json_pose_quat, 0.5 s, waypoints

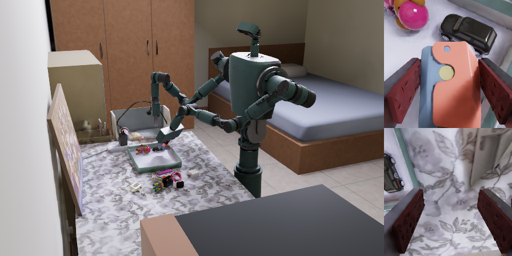R 420 -378 135, 0 -1 -100, -22 -98 1, 43. L 431 -206 62, 27 -49 -83, -88 -47 0, 41. Camera 949 1675 872, -32 -88 -34, -94 35 0
{"right": {"position": [0.420, -0.378, 0.135], "rotation": [0.003, 0.994, -0.109, 0.001], "gripper": 0.043}, "left": {"position": [0.431, -0.206, 0.062], "rotation": [0.148, 0.821, -0.492, 0.251], "gripper": 0.041}}

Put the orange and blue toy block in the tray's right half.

{"left": {"position": [0.430, -0.205, 0.035], "rotation": [0.150, 0.821, -0.491, 0.249], "gripper": 0.026}}
